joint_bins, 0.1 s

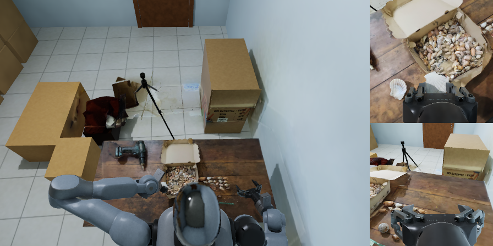R joints -118 71 70 136 27 -28 -30, 303 -328 168, 80 22 -57, 26 -96 0, 103. L joints -46 -26 105 -139 -120 30 -47, 297 158 114, 25 -16 -96, -55 -83 -1, 47. Camera -93 38 1393, 56 -1 -83, -2 -100 1

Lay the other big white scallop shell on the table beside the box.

128 128 128 128 128 128 128 255 125 142 133 127 137 136 133 59
